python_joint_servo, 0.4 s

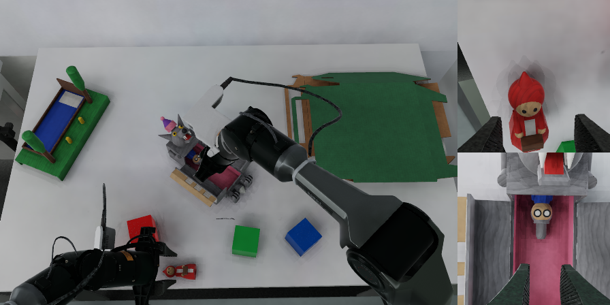R joints 43 115 -92 4 50 -13, 339 39 99, 23 30 -93, 80 -61 0, 22. L joints -36 65 -18 -44 27 -86, 131 122 43, 14 -49 -86, 99 -1 16, 47. Camera 4 -3 850, 42 1 -91, 0 -100 -1
right.servo_j([0.750, 2.014, -1.603, 0.069, 0.875, -0.221])
right.gripper.move(0.022)
left.servo_j([-0.628, 1.141, -0.308, -0.769, 0.465, -1.500])
left.gripper.move(0.047)

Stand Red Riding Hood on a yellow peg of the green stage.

left.servo_j([-0.632, 1.157, -0.311, -0.762, 0.485, -1.515])
